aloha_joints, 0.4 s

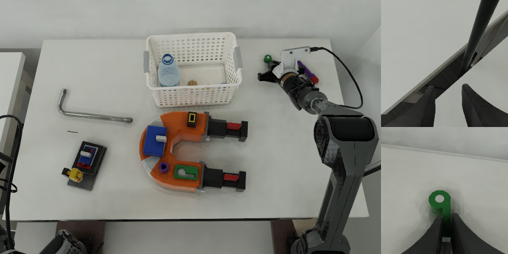R joints -2 131 -76 -33 -19 25, 569 -279 16, 82 12 -56, 15 -99 1, 7. L joints 49 49 -34 -2 38 0, 157 478 178, 43 52 -74, 77 -64 0, 25. Camera 2 5 856, 39 -1 -92, -1 -100 1
[0.858, 0.862, -0.589, -0.042, 0.656, -0.002, 0.28, -0.032, 2.279, -1.328, -0.568, -0.325, 0.429, 0.08]

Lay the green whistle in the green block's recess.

[0.792, 0.829, -0.596, -0.110, 0.687, 0.116, 0.41, -0.032, 2.203, -1.314, -0.694, -0.267, 0.579, 0.00]
